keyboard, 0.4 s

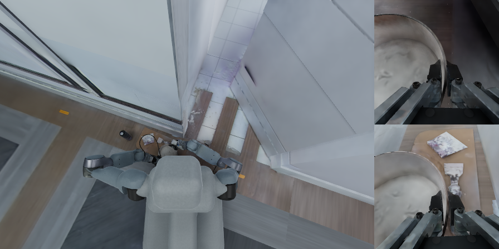R -176 1451 288, -73 67 15, 25 5 97, 8. L -191 1450 122, 68 71 -14, -26 5 -97, 6. Camera 1549, -1 95 32, 100 1 0

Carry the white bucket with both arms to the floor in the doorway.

R> d54 f1 s1 x8 L> d54 f1 s1 x6
